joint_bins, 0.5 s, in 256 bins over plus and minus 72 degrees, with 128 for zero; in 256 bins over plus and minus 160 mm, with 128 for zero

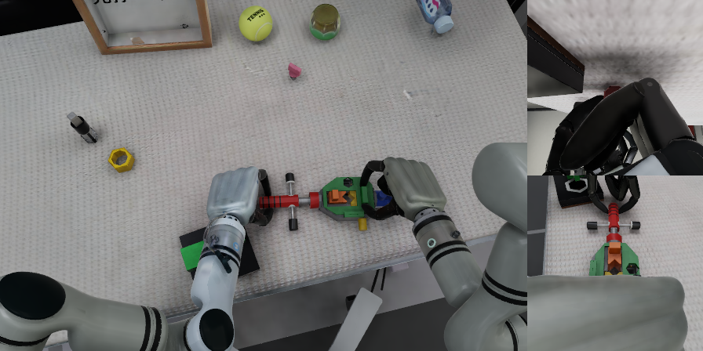R joints 71 -109 -24 -111 -3 112 8, 323 -159 36, 17 69 -70, 98 -20 3, 29, tips -17 96 111, -32 121 134, -29 87 77, -41 86 60, -60 81 54. L joints -61 -111 -7 -91 24 71 32, 354 3 11, -13 -73 -67, 99 -17 -1, 20, tips 16 95 109, 41 113 136, 36 84 80, 49 85 63, 64 81 53. Camera 154 62 770, 31 -8 -95, -22 -98 0

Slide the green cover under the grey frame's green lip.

128 128 128 128 127 129 128 80 128 128 128 128 128 128 128 128 128 128 128 128 128 128 128 128 128 128 128 128 128 128 0 128 128 128 128 128 128 128 128 128 128 128 128 128 128 128
